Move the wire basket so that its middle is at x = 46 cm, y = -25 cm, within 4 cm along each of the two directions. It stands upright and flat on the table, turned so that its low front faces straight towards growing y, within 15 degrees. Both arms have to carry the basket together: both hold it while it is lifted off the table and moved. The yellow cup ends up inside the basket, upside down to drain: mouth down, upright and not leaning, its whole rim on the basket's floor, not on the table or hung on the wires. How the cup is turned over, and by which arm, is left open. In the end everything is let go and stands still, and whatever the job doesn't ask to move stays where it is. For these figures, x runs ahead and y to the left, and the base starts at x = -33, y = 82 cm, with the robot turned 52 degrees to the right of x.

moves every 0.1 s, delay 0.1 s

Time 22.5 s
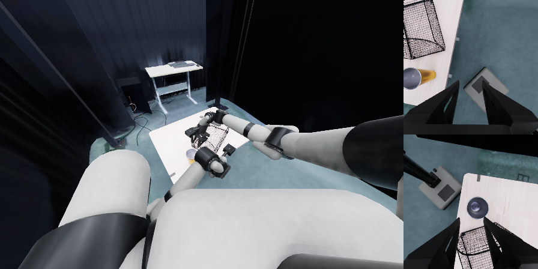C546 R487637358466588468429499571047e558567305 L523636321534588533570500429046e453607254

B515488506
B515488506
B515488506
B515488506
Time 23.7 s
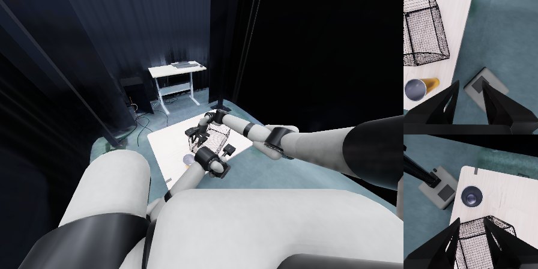C546 R487637358466588468429499571047e558567305 L523636321534588533570500429046e453607254

B515488506
B516488506
B515488506
B515488506
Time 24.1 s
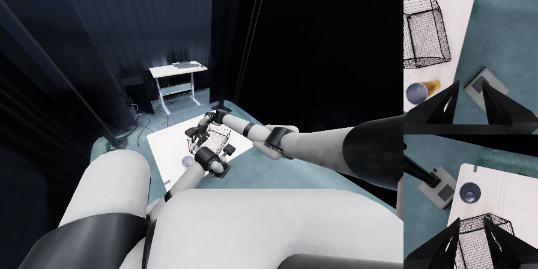C546 R487637358466588468429499571047e558567305 L523636321534588533570500429046e453607254

B515488506
B515488506
B516488506
B516488506
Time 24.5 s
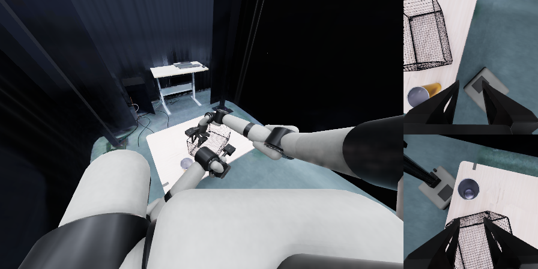C546 R487637358466588468429499571047e558567305 L523636321534588533570500429046e453607254

B516488506
B515488506
B515489507
B515489506
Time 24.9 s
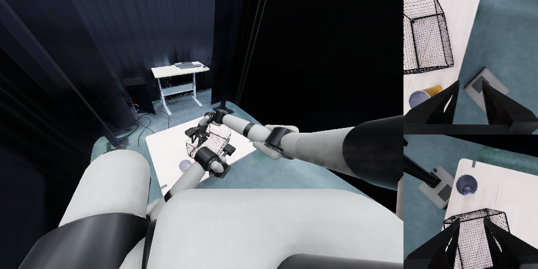C546 R487637358466588468429499571047e558567305 L523636321534588533570500429046e453607254

B515489506
B515488506
B515488506
B515488506
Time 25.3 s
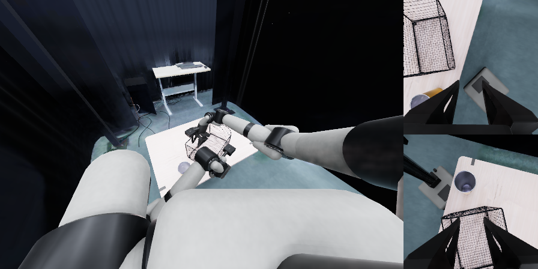C546 R487637358466588468429499571047e558567305 L523636321534588533570500429046e453607254

B515488506
B515488506
B515488506
B515488506
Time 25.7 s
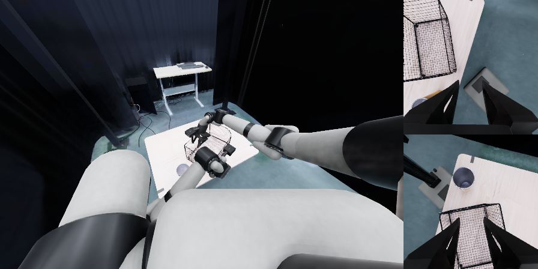C546 R487637358466588468429499571047e558567305 L523636321534588533570500429046e453607254

B516488506
B516488506
B516488506
B515488506
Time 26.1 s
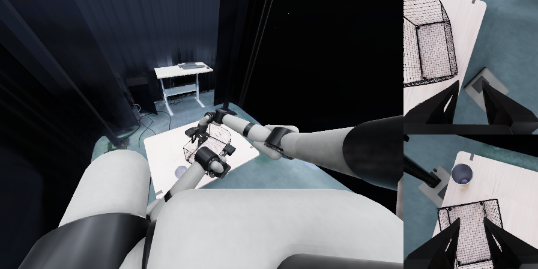C546 R487637358466588468429499571047e558567305 L523636321534588533570500429046e453607254

B515489507
B515489507
B515489506
B515488506
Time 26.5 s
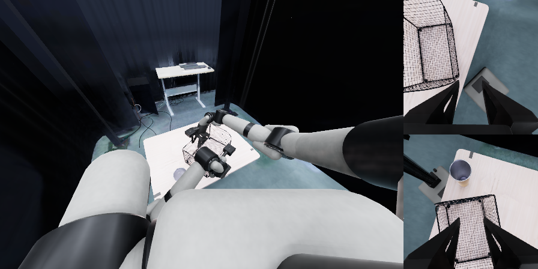C546 R487637358466588468429499571047e559567305 L523636321534588533570500429046e453607254

B515488506
B515488506
B515488506
B515488506
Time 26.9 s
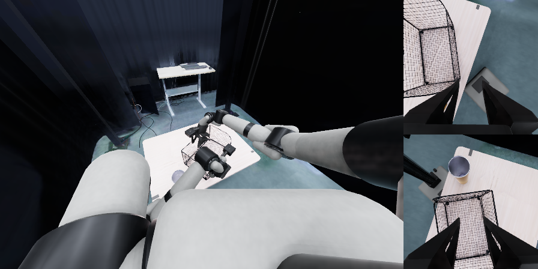C546 R487637358466588468429499571047e558567305 L523636321534588533570500429046e453607254

B515488506
B515488506
B515488506
B515488506
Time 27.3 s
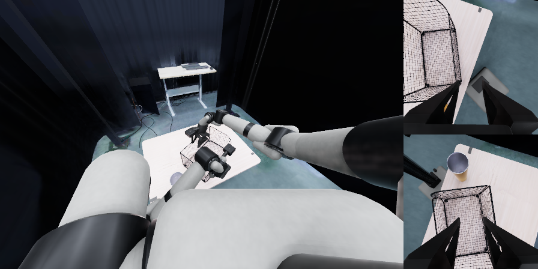C546 R487637358466588468429499571047e558567305 L523636321534588533570500429046e453607254

B515488506
B515488506
B515489506
B516489506
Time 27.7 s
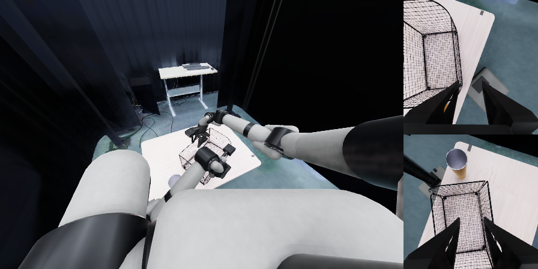C546 R487637358466588468429499571047e558567305 L523636321534588533570500429046e453607254

B516489506
B515488506
B515488506
B515488506
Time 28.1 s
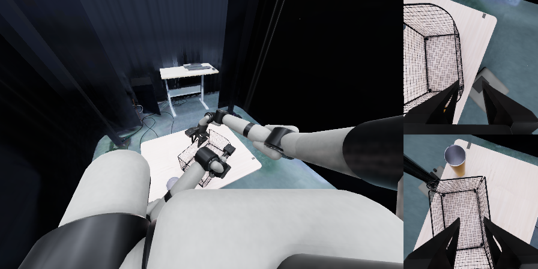C546 R487637358466588468429499571047e558567305 L523636321534588533570500429046e453607254

B515488506
B515488506
B515488506
B515488506
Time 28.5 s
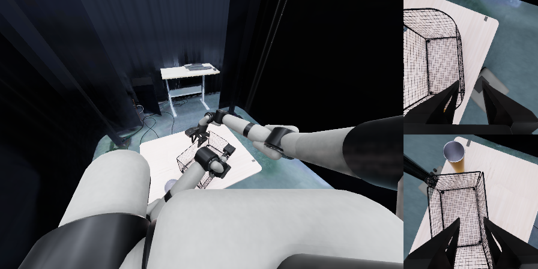C546 R487637358466588468429499571047e558567305 L523636321534588533570500429046e453607254

B515488506
B515488506
B515488506
B515488506
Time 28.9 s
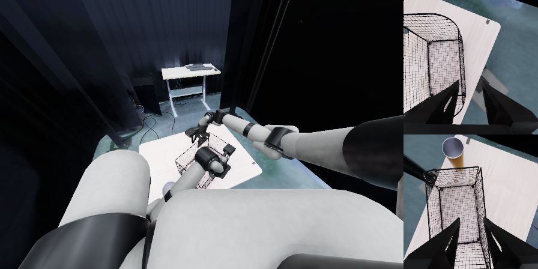C546 R487637358466588468429499571047e558567305 L523636321534588533570500429046e453607254

B515488506
B515489506
B515489506
B515489506
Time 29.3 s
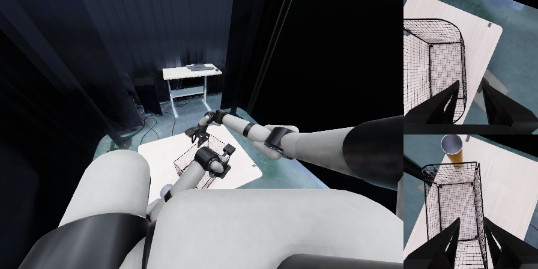C546 R487637358466588468429499571047e559567305 L523636321534588533570500429046e453607254

B515488506
B515488506
B515488506
B515488507
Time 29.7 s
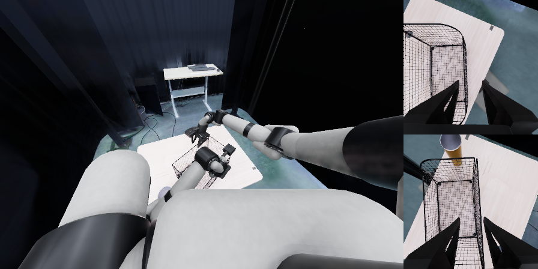C546 R487637358466588468429499571047e558567305 L523636321534588533570500429046e453607254

B515488506
B515488506
B515488506
B515488506
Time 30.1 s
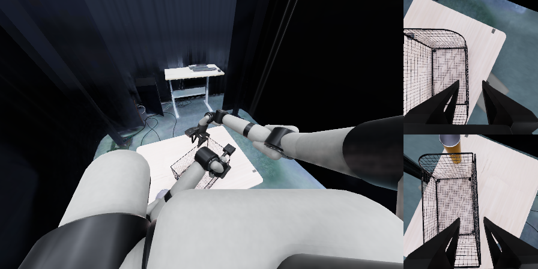C546 R487637358466588468429499571047e558567305 L523636321534588533570500429046e453607254

B515488506
B515488506
B515488506
B515488506
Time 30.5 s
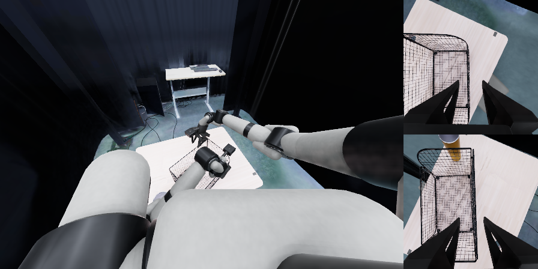C546 R487637358466588468429499571047e558567305 L523636321534588533570500429046e453607254

B511491504
B507494503
hold
hold
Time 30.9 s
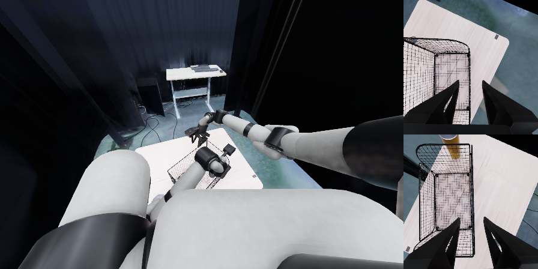C546 R487637358466588468429499571047e559567305 L523636321534588533570500429046e453607254

hold
hold
R494501494503500497500 L496501497
R488503489506500494500 L492503494
R479507483509499493500 L490513492500499501500
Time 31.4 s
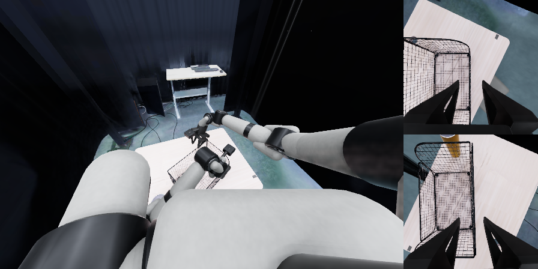C546 R485639354472592472430500571047e559568305 L521637319534588534570500429046e451606253

R477510482510499491500 L490522493
R485506488506499495500 L493517496
R491504495503500499500e496495501 L498521503e502500495
R493505498503500499500e495496501 L507528509e508502499
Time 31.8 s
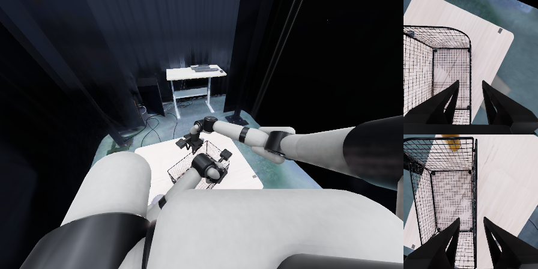C546 R480642350478595479429499570047e558568304 L519644319532588535571502430046e449606251

R494509495 L510532507
R492509496 L512529509
R495513496 L513528513
R496515495 L513527514
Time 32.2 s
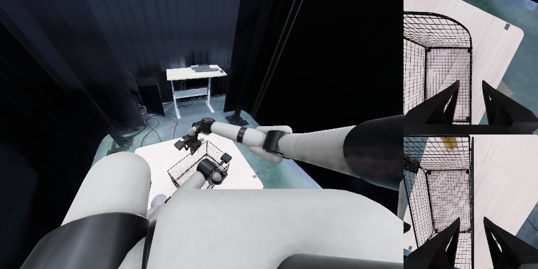C546 R479647349480596480429500571047e555569304 L524660323532589533571501430046e453607252

R494518494 L513525513
R493519493 L512524512
R494513494 L508514509
R495509496 L506506507e510502499
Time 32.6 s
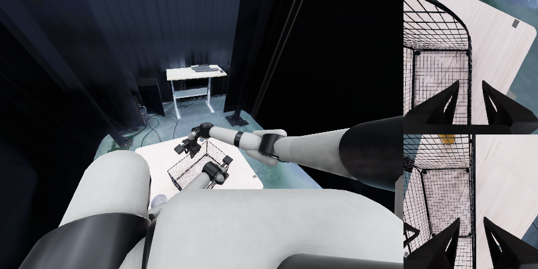C546 R477653347480596480429500571047e553571303 L527669327532589533571501429046e457608255

R495508498 L505504507e510502498
R495505497501500501460 L504504503500499498460
R497502498501500500460 L502503498499499499460
R498500499501500500469 L501500500499500499470
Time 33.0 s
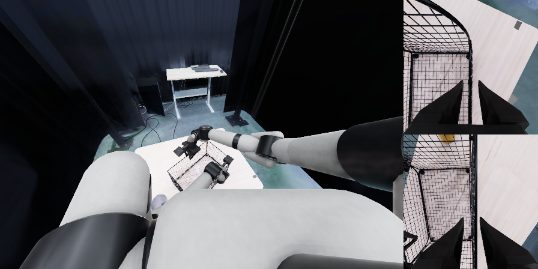C546 R477655347479596480429499571011e552572303 L528670328533588534571500430010e459608254

R499500499500500500489 L500499500500500500490
R499500498
hold
L499499501
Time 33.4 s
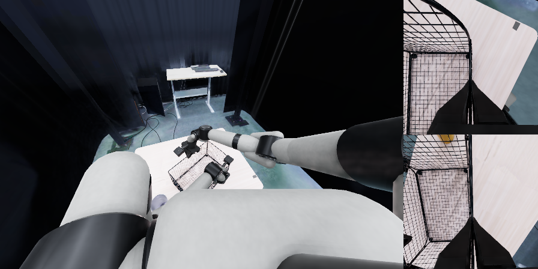C546 R476655347479596481429499571003e552572303 L529670328534588533571499430004e460608254

R500496499 L498495502
R500492499 L498491501
R498483499 L500483500
R499476500 L502475501
R501479501 L503476502
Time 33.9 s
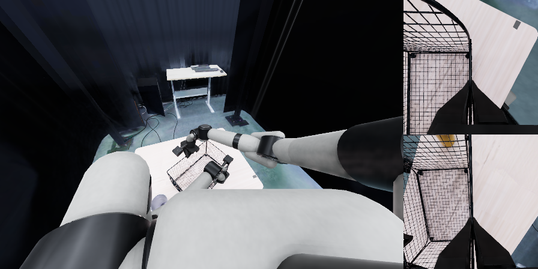C546 R475649346479596481429498570003e553571303 L527665327532589533572500430004e459608254

R502484501 L503481502
R501491500 L503488501
R501495500 L503492502
R501496501 L502493502
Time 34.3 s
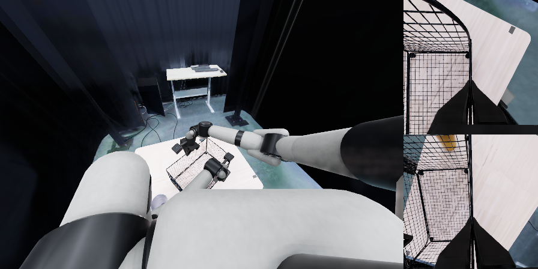C546 R475647346479596481429499570003e555570303 L528663327533589533572500430003e459608254

R500496501 L502494502
R500496500 L502494502
R501497500 L502494502
R500497500 L502495501
L502496501
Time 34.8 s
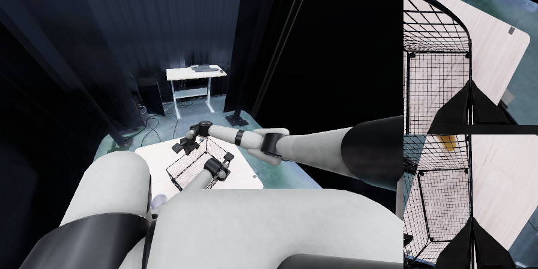C546 R476647347479596481429499571003e555570304 L528662328533588533571500430003e459608255

L501497501
L501497501
L501497500
L501498500
L501498501
L500498501
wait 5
R503500502500503500497 L500499498500503500497
R506500504500505500497 L500499496500505500497
R512499509500511500497 L499500491499511500497
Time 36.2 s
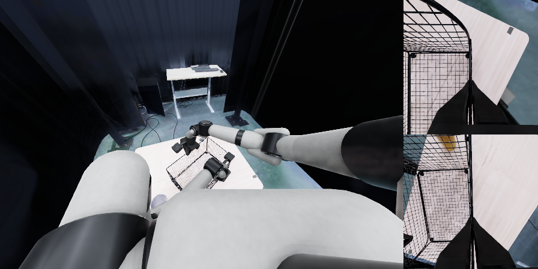C546 R476646347479596481431499572003e556570303 L528662327533589532569500428004e456607256

R517500513500516500497 L499500488499515500497
R520500516500518500497 L497500487500518500497
R520500516500519500497 L495501487500519500497
R521501515500520500497 L495501487500519500497
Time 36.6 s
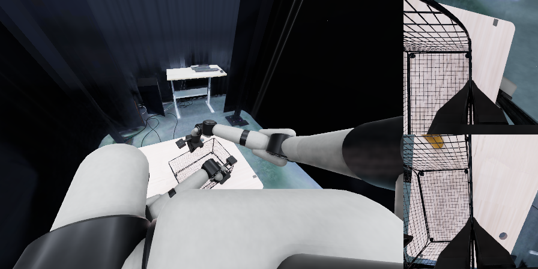C546 R483646353476596487451499587003e561570303 L529661321541588523549500413004e447601262

R521500514500519501497 L494501488500519500497
R522500514500519501497 L492501490500519500497
R523500514501519501497 L491501492500519500497
R524500513501519500497 L490502494501519501497
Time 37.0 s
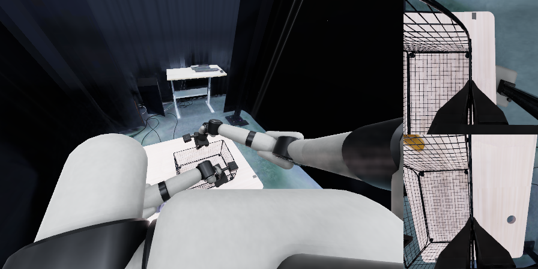C546 R492646359472596495477499597003e566572301 L527661315546588510523499403004e438592269

R525500512500519500497 L490502494501519501497
R525500511500519500497 L490501496500519501497
R525500511500519501497 L489501497500519501497
R526499510501519501497 L489500500500519500497
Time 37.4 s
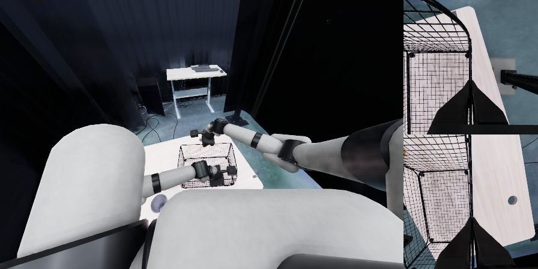C546 R503646364472596502505499600003e570574298 L524661312547588498496499400004e432584275

R526499509501519500497 L489500501500519500497
R527500508500519500497 L489500502500520501497
R527501508500519500497 L488501504500520501497
R527500507500519501497 L489501507500519500497
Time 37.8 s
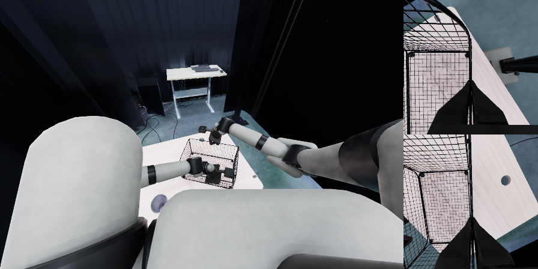C546 R516646368474596512536498593003e574578295 L520661313544588483465500406003e431576281

R528500506500519501497 L490500508500519500497
R528500506500519501497 L491500509500520501497
R529499507500519500497 L492500512500520501497
R530499507500519500497 L495499517500519500497
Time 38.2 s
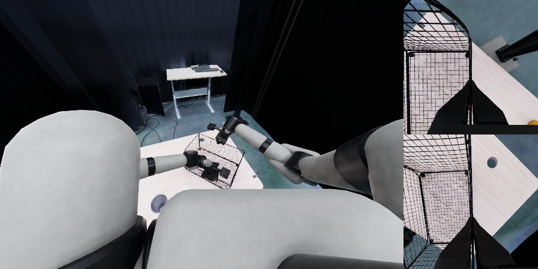C546 R526647370477596517557499582003e576582292 L517662315538588473443499418003e433573285

R530498508501519500497 L495499520500519500497
R530499509501519500497 L496499523500519500497
R532500510500519500497 L496499525499519501497
R533499511500519500497 L500499529499519501497
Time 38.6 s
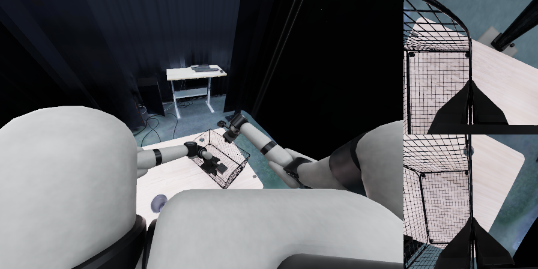C546 R542646375483596524580499560003e574587289 L515662325528588462420500440003e443574293

R533500512500519500497 L502499532500519500497
R528505510500516500497 L505503530500516500497
R524510509500514500497 L505509525499514500497
R516518504499509500497 L505516513498509501497
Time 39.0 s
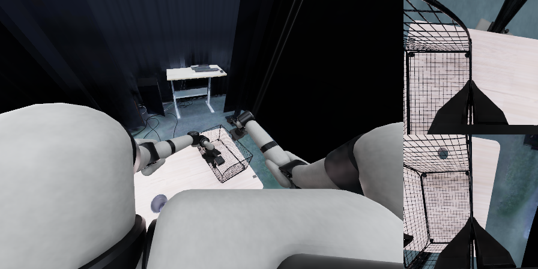C546 R553648380488595528591499541004e571589289 L517664338519589458409501459003e458575299

R507523501499505500497 L504520504498504501497
R503518498 L502517497
R501513497e499499500 L502511494
R500505499e502497501 L501505496
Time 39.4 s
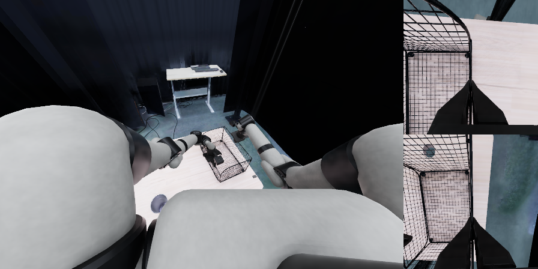C546 R554654380489595528592499538003e568591289 L516669339516589457408498462003e468576302

R501502499 L502503495
L503502494
L502502495
L502501495
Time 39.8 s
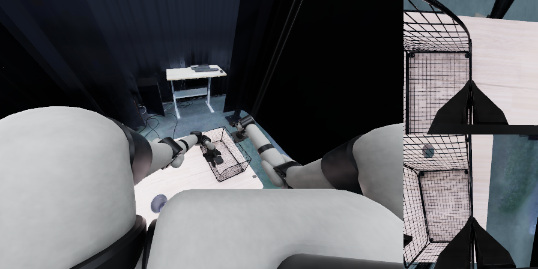C546 R554654380489595528593499538003e568590289 L516670340516589457408498461003e469576302

L503501494
L502501496
L501501497
L501500497
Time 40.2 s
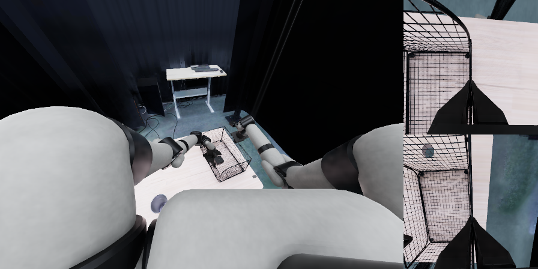C546 R554654380489595528593499538003e568590289 L516670339517589457408498461003e469576302

L500500497
L500500498
hold
hold
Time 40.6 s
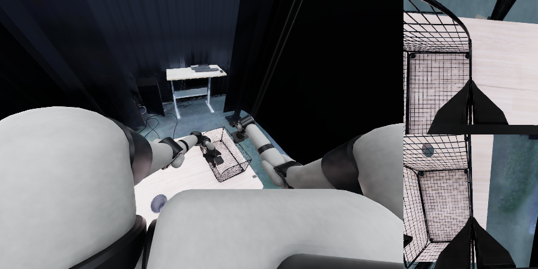C546 R554655380489595528592499538003e568590289 L516670339517589457408498461003e469576302

R500500500500500499540 L500500499500500500540
R500499500500500499540 L500499499500500500540
R501498500500500500533 L497499500500500501533
R502497501501500500513 L496499503501500501513
R501498501 L496499502
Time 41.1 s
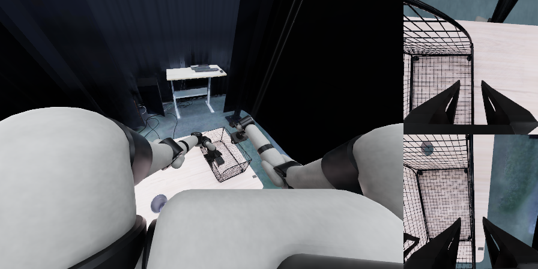C546 R554655380490596527592499538045e568590289 L518670338518588456408500461045e469576302

R500497501 L497499502
R500498501 L497500501
hold
R501494499 L497491504
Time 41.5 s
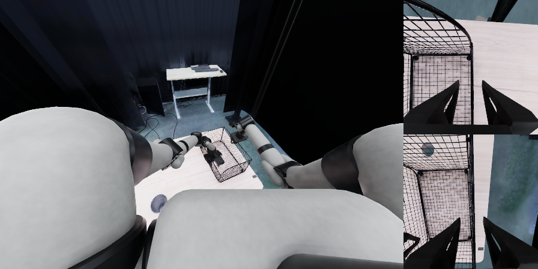C546 R554655380490596528592499538045e569590289 L518670338518588456408500461045e469576302

R501490498 L496483508
R504482494 L491465520
R503477491 L487452526
R503473491 L484444530
